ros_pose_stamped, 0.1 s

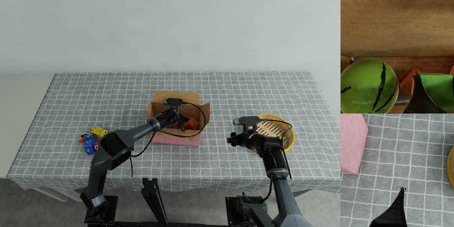R 248 -284 187, 57 4 -82, 7 -100 0, 60. L 398 -8 80, 46 -5 -89, -9 -100 1, 31. Camera -154 -21 939, 57 3 -82, 2 -100 -2
right_pose: {position: {x: 0.2475, y: -0.2845, z: 0.1867}, orientation: {x: -0.953, y: -0.034, z: -0.300, w: 0.011}}
right_gripper: {position: 0.0600}
left_pose: {position: {x: 0.3975, y: -0.0080, z: 0.0798}, orientation: {x: 0.970, y: -0.045, z: 0.237, w: 0.014}}
left_gripper: {position: 0.0313}

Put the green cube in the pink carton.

right_pose: {position: {x: 0.2476, y: -0.2843, z: 0.1867}, orientation: {x: -0.953, y: -0.034, z: -0.299, w: 0.012}}
right_gripper: {position: 0.0605}
left_pose: {position: {x: 0.3976, y: -0.0033, z: 0.0690}, orientation: {x: 0.971, y: -0.045, z: 0.233, w: 0.011}}
left_gripper: {position: 0.0211}
